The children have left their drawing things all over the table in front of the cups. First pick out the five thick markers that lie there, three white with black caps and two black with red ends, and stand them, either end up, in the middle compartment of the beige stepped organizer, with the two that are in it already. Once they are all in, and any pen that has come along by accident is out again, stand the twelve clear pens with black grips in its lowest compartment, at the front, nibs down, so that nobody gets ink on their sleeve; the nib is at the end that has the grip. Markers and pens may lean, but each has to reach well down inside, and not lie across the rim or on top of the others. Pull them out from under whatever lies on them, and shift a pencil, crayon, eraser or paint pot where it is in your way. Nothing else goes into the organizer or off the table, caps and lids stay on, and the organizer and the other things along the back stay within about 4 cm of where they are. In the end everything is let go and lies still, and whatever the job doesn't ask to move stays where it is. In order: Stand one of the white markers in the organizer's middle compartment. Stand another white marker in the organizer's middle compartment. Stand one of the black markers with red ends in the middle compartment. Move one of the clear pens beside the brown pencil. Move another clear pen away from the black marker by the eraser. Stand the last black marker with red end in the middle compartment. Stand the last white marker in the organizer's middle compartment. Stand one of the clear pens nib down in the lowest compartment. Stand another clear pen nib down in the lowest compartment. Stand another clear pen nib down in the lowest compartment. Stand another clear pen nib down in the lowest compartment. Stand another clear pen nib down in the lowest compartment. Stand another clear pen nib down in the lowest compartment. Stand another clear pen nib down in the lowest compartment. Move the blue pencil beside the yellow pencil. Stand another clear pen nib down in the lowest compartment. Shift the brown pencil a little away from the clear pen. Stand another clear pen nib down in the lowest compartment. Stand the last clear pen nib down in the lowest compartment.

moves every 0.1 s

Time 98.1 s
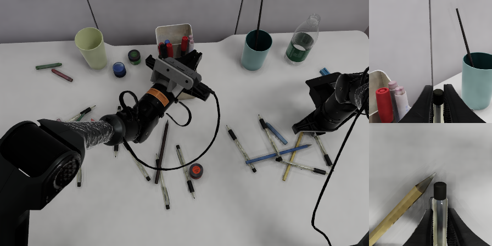C567 R583706336500600500595500530009 L508666369557509581582500442008

R499490502506501500492 L498520501
R499478503513501500492 L497517501499500502514
R498467506520501501492 L497513501499500502514
R499465507523501500492 L497510501499500501510
R500468507523500500492 L498509500
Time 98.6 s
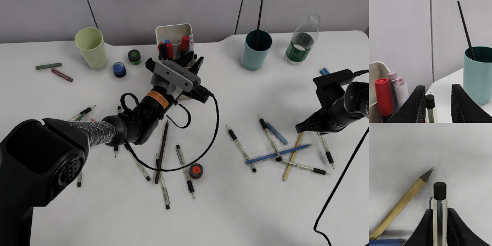C567 R583697337498598518596496528009 L508669369557510582582501443021

R494465507520499499492 L495502496
R489460508518497499492 L492496491
R490468507513497499492 L492497491
R485467507514495499492 L486487485498499500500
R480464507515494499492 L481480478496498499500
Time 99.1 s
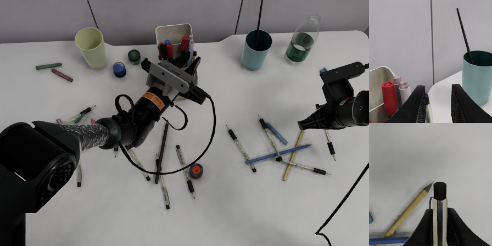C567 R580685339498593537595490530009 L505664366557509582582500443021

R474459509517493500492 L479481479490496496500
R472459511518493501492 L480488483484494493500
R480470508513495501492 L486501489484495495500
R479472508513494501492 L482506489482494494500
R475470508513493501492 L477506487480493493500
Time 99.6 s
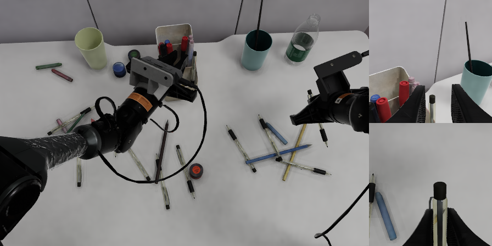C567 R571672342493585553592486535009 L497655361552515584585486450021

R478474508512494501492 L481506488483494494500
R475472509512494502492 L477506488483493493500
R472470510513493502492 L471507487482491493500
R475473509512494502492 L475509488484492494500
R473471512513494503492 L471510489484491493500
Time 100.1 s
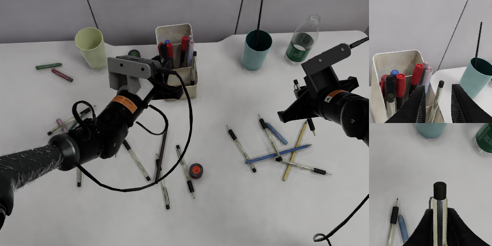C567 R561664344486578561589484542009 L489652356545525586587468463021

R469468514514494504492 L466511488483490492500
R474471512512495503492 L471512489485492494500
R471469513513494504492 L469513489484491493500
R468468514513494505492 L465515489483489493500
R472472512511495504492 L471515489485491494500
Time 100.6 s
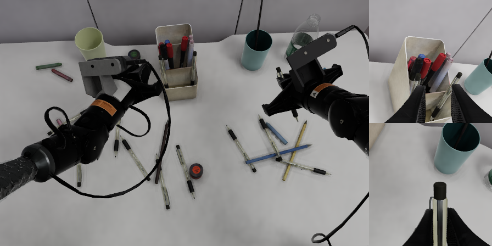C567 R550657347477569568586483547009 L477652352538534586586454481021

R470472512511494505492 L469517489484490493500
R466473513511494506492 L465519488483489492500
R471478512510495504492 L471518489485490493500
R469478512510495504492 L469520489485489493500
R465478513510494505492 L466522488485488492500
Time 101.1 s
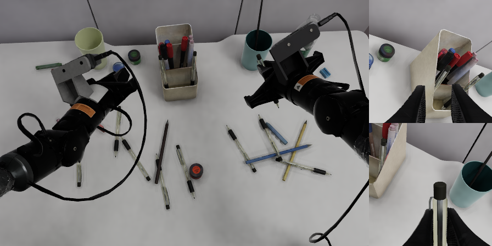C567 R538650351468561572584483552009 L465655349530544585582443501021

R471480511509495505492 L472520489487490494500
R468480512509495505492 L471521489486489493500
R464480513509495506492 L468523488484488492500
R470482511508496505492 L475521489487491493500
R470482511508496505492 L472523488486488492500
